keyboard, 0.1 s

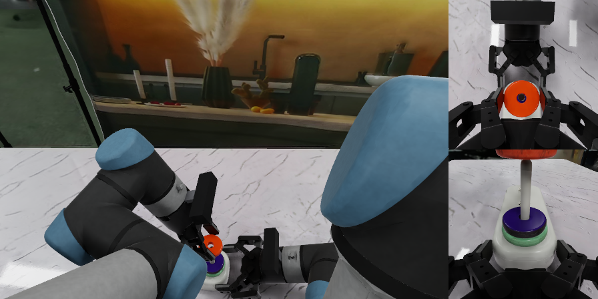R -7 699 295, -90 42 13, 14 -1 99, 83. L -32 577 298, 43 90 -6, -13 0 -99, 48. Camera 727, 0 71 70, 100 0 0

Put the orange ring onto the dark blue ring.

R> x39 L> f2 x40
